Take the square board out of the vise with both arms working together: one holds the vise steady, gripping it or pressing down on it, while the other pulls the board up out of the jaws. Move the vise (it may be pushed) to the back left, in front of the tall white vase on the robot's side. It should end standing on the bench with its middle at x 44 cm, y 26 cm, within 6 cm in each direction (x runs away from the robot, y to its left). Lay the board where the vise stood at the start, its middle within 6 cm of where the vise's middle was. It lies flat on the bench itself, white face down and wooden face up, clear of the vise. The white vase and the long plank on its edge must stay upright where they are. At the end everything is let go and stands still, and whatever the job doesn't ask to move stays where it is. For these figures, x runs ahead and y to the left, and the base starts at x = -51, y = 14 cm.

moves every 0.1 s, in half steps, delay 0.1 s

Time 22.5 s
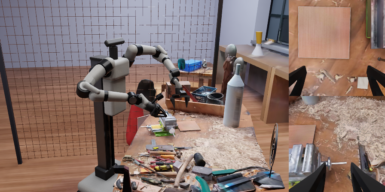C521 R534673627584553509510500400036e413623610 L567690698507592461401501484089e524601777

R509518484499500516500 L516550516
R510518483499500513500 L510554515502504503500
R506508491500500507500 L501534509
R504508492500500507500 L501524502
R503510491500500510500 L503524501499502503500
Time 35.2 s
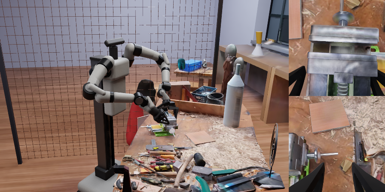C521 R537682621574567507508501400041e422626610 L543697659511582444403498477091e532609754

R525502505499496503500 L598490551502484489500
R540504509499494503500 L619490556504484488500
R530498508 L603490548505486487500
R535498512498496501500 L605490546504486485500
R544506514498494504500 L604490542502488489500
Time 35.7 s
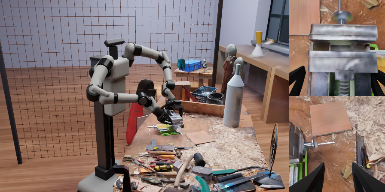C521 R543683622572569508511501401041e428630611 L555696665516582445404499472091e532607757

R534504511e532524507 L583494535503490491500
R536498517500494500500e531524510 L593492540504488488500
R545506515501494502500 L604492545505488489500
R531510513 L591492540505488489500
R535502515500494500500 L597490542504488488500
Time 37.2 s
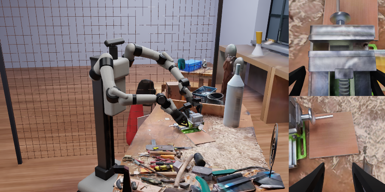C521 R568688628566574515521500402041e453635619 L589696673520581444407498463091e533608755

L492498503
R504502502 L496498505
L496502505
L497502502
hold
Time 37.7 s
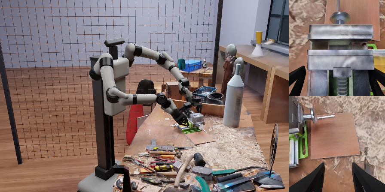C521 R568688628566574515521500402041e453635619 L588696673522580445407499462091e533608755

hold
hold
hold
hold
R503500501500498500500 L498498497
R504502502 L497498492503500501500
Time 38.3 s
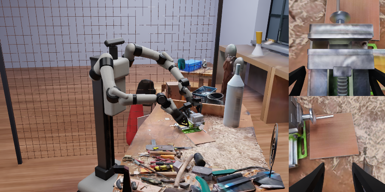C521 R568689627566574513520500402041e454635619 L588696673522581445407499462091e533608755

R505502504502496499500 L503498498503500498500
R508500509502494499500 L508496502
R507502507 L520494511502502496500
R507500510 L531492517
R510498510502496499500 L544488525504502495500
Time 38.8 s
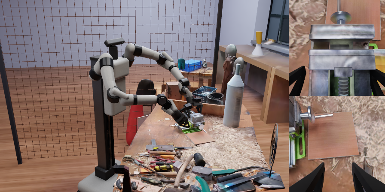C521 R569690627566574514521500402041e455635620 L589696673521581445407499463091e533608754

R511502509 L557486536504500492500
R515512511502494499500 L576486547505498489500
R521520517500494500500 L595484556504494488500
R523528523501494502500 L604482559504492488500
R525530526503494501500 L599484558504492488500
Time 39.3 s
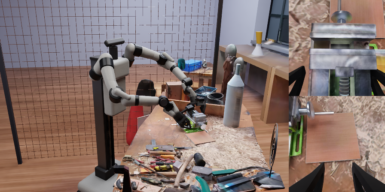C521 R573695628565574515523499403041e459636623 L598696677518581444405499468092e534609752

R527530525503494501500 L591486551503494491500
R523530523501494502500 L580488542503496493500
R515518521 L559488532503496493500
R515514521 L555486530503496493500
R514516517 L552488530501496494500
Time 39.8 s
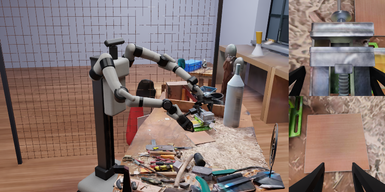C521 R578701632565574516526499403041e465638628 L609696682518581444405500469091e535612748

R513520515503496501500 L556486532502494492500e503510491
R509512513 L548486530503494493500
R510508510 L540488530504494495500
R511506509 L537488528504494495500
R511510512 L535488529503494493500
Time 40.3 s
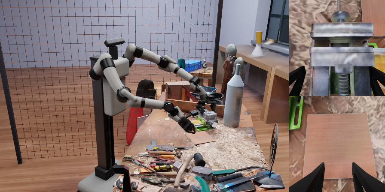C521 R580705633564575517527499404041e468639631 L615695683518580443405500470091e535614745

R509510513503496501500 L535488529503494493500
R508508512 L536488531503494493500
R508506509 L536488531503494493500
R506502508 L532488529504494495500
R503498508 L528488530504494495500
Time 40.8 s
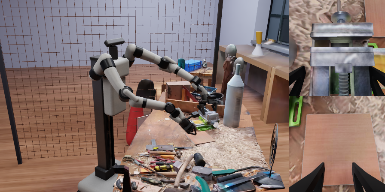C521 R582708635564575518528500404041e470639633 L617695683518580442405500470091e535615743

R501498504 L524488527504494495500
R501496504 L524488527504494495500
R501496504 L524488527504494495500
R501498504 L524488527504494495500
R501496504 L524488527503494493500
R501498502 L524488527503494493500
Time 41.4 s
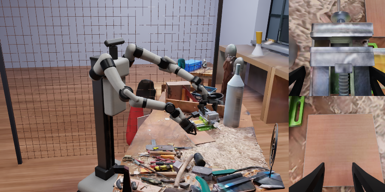C521 R582708635564575519528500404041e471639634 L617695683518580443405500470091e535615743

L524488527503494493500
R501506502 L509486516502496496500
R500516500 L492486506502500499500
R498524501 L492462506
R497526499 L493444505
R498522501 L497430502
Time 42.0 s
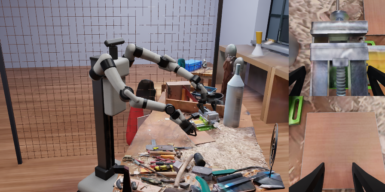C521 R582711636564575519529500404041e472640635 L616690685519580443404501470091e535611747

R499520503 L496428505
R499516503 L482442517
R499514503 L471452522
R500508500 L468462527
R500506500 L473468528
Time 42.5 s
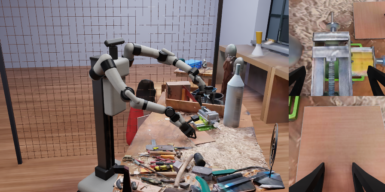C521 R582715636564574519529500404041e473641637 L610677686519580443404501471091e532602755

R497508499 L479472522
R497508499 L487484513
R494510499 L491488511
R494510499 L488488511
R494510499 L488488511
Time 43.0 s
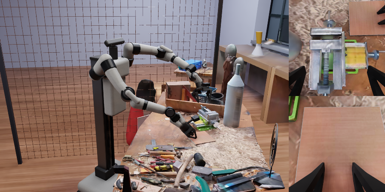C521 R583715636565574519529500404041e473641638 L606673689519580443404502471091e530597761

R494512499 L491486511
R493514500 L490488510
R492514498 L490490510
R492514498 L490490510
R492514498 L493492507
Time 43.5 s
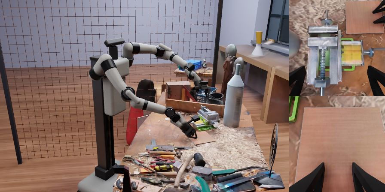C521 R584715636565573520529500404041e474641638 L603671691519580443405502470091e528595763

R491514497 L499496506
R491512497 L501498504
R491512497
R492510498
R493508500
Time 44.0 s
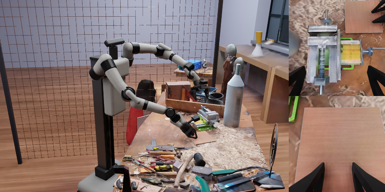C521 R584715636565573520529500404041e474641638 L603670691519580443405502470091e528594764

R494508502
R495508503
R495508503
R494508502
R488514501
R486518500
R475516503
R465516502
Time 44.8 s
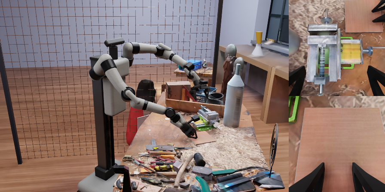C521 R583715637566572520530499405041e473642637 L603671691519580443405502470091e528594764

R461518496
R472516490
R473516489
R472516490
R469516490
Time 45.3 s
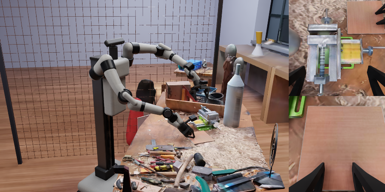C521 R579715637566572521530500405041e468644634 L603671692519580443405502470091e528594764

R469516490
R469516490
R474516491
R480516492
R483516492
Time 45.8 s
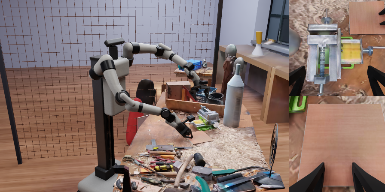C521 R576715637566572521530500405041e465644631 L603671692519580443405502470091e528594764

R484516494
R484516494
R484516494
R484516494
R485516493
R484516494
R487516495
R474516501
R463514506
R449516513
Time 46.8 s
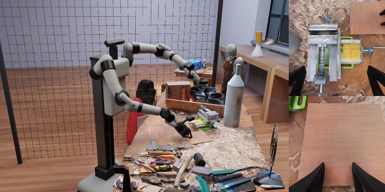C521 R575715637566572520530499405041e463645630 L603671692519580443405502470091e528594764

R444516517
R434514524501498504500
R439498525
R436498527
R434498528
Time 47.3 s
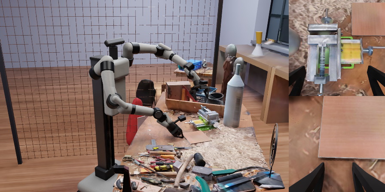C521 R559717644564574520530500405041e450647624 L603671692519580443405502470091e528594764

R435498530
R435498530
R435498530500498500500
R434498531
R435498530e447508493
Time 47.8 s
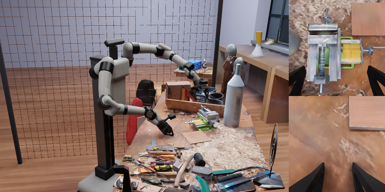C521 R543717651564574521531499405041e438647620 L603671692519580443405502470091e528594764

R434498531e446510496
R435498530500498500500
R440498526
R461498517
R467498515e471508503
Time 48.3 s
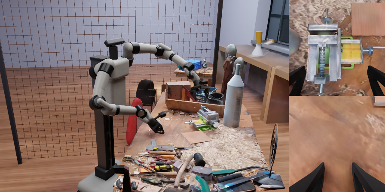C521 R529718658564574522532500405041e427648618 L603671692519580443405502470091e528594764

R468496517e469512504
R466498518
R475498513
R486498507
R487498506
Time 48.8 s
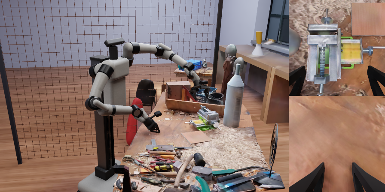C521 R523718661564574522532500405041e422649619 L603671692519580443405502470091e528594764

R485496510e478512507
R482498510e475516510
R482500512
R484496511
R485498510
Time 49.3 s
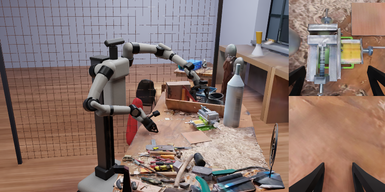C521 R520717662564574521531500405041e418651620 L603671692519580443405502470091e528594764

R492498506e489508505
R496496505e492508506
R496498505
R499496506
R498496504
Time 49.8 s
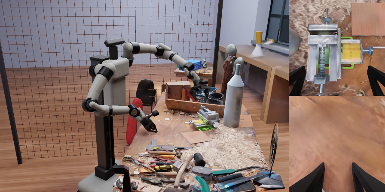C521 R519717662564574521531500405041e417651620 L603671692519580443405502470091e527594765

R498496504
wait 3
R508472497500498500518 L487496502
R514444493500498500518 L472494505
R536430482499504496513 L462492509
R557430470497512492500e520508501 L465492512
R571452459495518493512e529530514 L472492512
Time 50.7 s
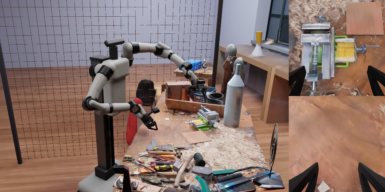C521 R521710659562576519530500405060e419651620 L596669692519580443405501470091e525592768

R577462471500520493510 L475494510
R570476471501520494506 L477496509
R568482465501520497510 L476496507
R575476458499522496510e545550542 L476496507
R578474458498522494506e547556550 L476494507
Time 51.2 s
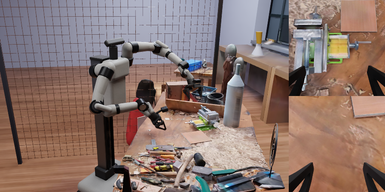C521 R537705651565575510515500401079e428658625 L590668693519580443405502470091e522589772

R578478468502522492511 L477496509
R570488474503520498510 L477494509
R570482464499520496506 L478496507
R577476457498522494500e563526554 L476494507
R579480460497524495500e569528565 L473494506
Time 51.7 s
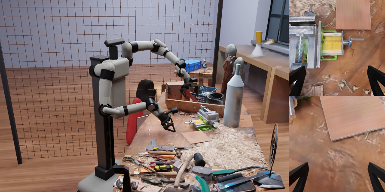C521 R553704642567574498498499400088e441666634 L584667694519580443405502470091e519587775

R566488476502520496500 L476496507
R562494484503518498500 L477494506
R570492464499522496500 L474494508
R562486460497522495500e559498547 L477494506
R566478469498520494500e565494555 L478494507
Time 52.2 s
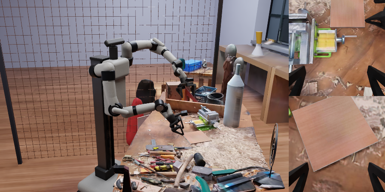C521 R567705635565575487482499402088e455668645 L577667696519580443405502470091e516585778

R566486479502518496500 L477494506
R560496481501516497500 L476496504
R541482482498510494500 L488496503
R535478481497510495500e534488532 L491498504
R534484479498512497500e537488540 L489498505
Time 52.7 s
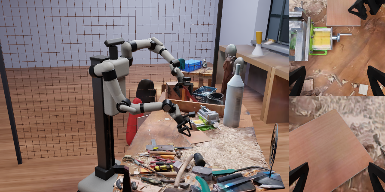C521 R577706630564574480471499404088e467664652 L574666696519580443405502470091e514584780

R535488491502510496500 L486498505
R528494498502506496500 L491498504
R525490490501506497500 L492498503
R523484484498508497500e527484525 L492500503
R525480487498506497500e526486531 L492498503
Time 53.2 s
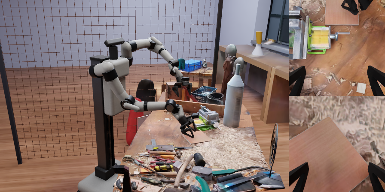C521 R582707628562575476466499406088e473662658 L571665697519580443405502470091e513583781

R525486497502506496500 L494498502
R521492498502506496500 L492498503
R513490491 L494500502
R509484489
R509484492
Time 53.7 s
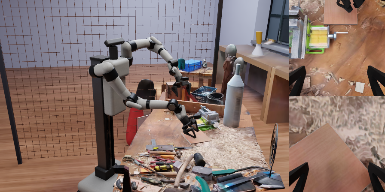C521 R585707629562575477464501407088e476659661 L570665697519580443405502470091e512583781

R506486491
R506486491
R506486491
R505490494
R501494497
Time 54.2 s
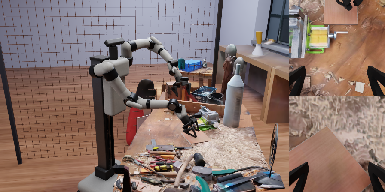C521 R586705628563574476463501407088e477659661 L570665697520580443405502470091e512583781

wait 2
R502496499 B504503499
B508505499
B512508500
B514510500
B515511500
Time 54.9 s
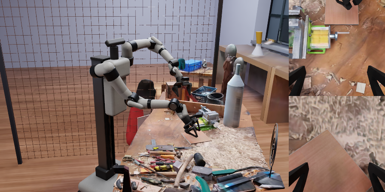C521 R588705627563574475463501407088e479659661 L572665697519580443405502470091e514583781

B515511500
B515511500
B515512500
B515512500
B515512500
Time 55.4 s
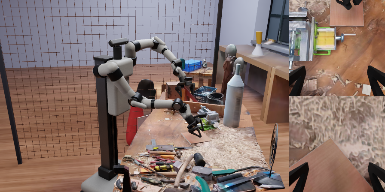C521 R594705628563574475463501407088e485659661 L578665697519580443405502470091e520583781

B515511500
B515511500
B515511500
B515511500
B515512500
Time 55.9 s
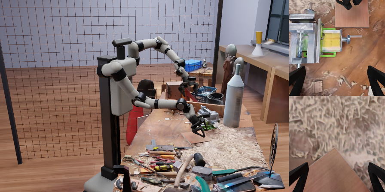C521 R600705628563574475463501407088e491659661 L584665697519580443405502470091e526583781

B515512500
B511509500
B507506500
hold
hold
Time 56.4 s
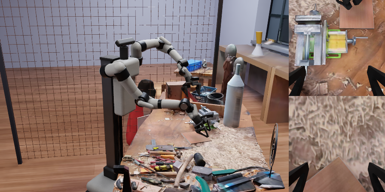C521 R604705628563574475463501407089e496658661 L588665697519580443405502470091e530583781

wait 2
R503516501501504502500
R503534501501508502500
R505544507502508503500
R508540509501508502500
R509528506
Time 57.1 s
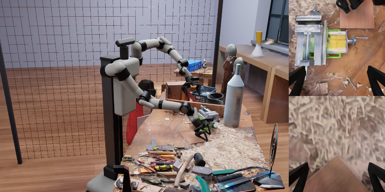C521 R604715627559575471456500410089e498656662 L588665697519580443405502470091e530583781

R510516508
R503512505
R497510507
R488508511e485530520
R479506515e473544528
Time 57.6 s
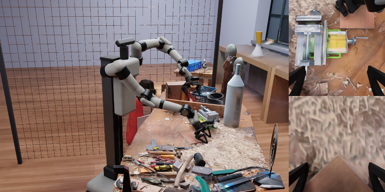C521 R604717627560574469455499410089e498656663 L588665697519580443405502470091e530583781

R468508520
R464508525
R448512523504496502500
R436514527504496502500
R428518530504496502500e432560539
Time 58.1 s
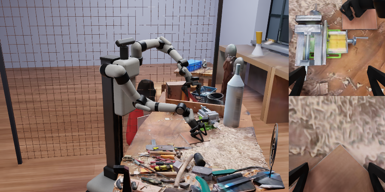C521 R596715632562573471457500410089e488668669 L588665697519580443405502470091e530583781

R427520531501494502500e433552544
R428520537504494502500
R428520537504494502500
R454518524504496502500e456522511 Le500498500
R477520513503496505500e479508497 Le500498500
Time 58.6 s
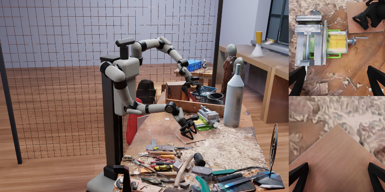C521 R581715637563572471459499409089e474678675 L588665697519580443405502470091e530583781

R493516512505496504500e494500487 Le500498500
R469516522502496503500
R469514522e468512495 Le500498500
R474518515e477508491 Le500498500
R465516519503496505500
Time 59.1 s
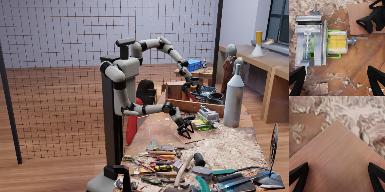C521 R578715639564572473461500408089e468681674 L589665697519580443405502470091e531583781

R443516530502494503500
R452518526502496503500e452514501 Le500498500
R450520527503496505500
R442516535503494505500
R427518543503492505500
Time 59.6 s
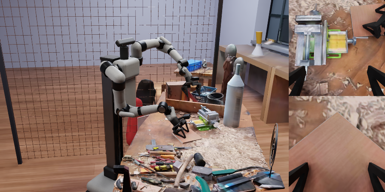C521 R568715643565572474463500407089e459684674 L588665697519580443405502470091e530583781

R431516545502492503500
R438518540503494505500e440508522
R454518532503496505500e459504518
R462518529503496505500
R474516523503496505500e474500498 Le500498500
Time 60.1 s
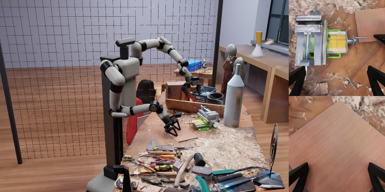C521 R557715649566571476466500406089e447686677 L588665697519580443405502470091e530583781

R471516525503496505500
R471516525503496505500
R476516521503496505500e477498499 Le500500500
R478518520503496505500
R476516519502496506500
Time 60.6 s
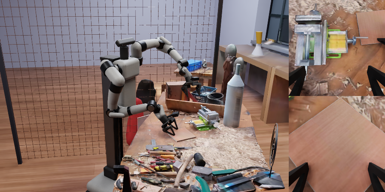C521 R553715651566571477467500406089e443686677 L588666697519580444405502470091e530583781

R475516520502498506500
R475516520503498505500
R480518516503498505500e483498497 L502496499e500498500
R480516516503496505500 L502496499
R480516516502496506500
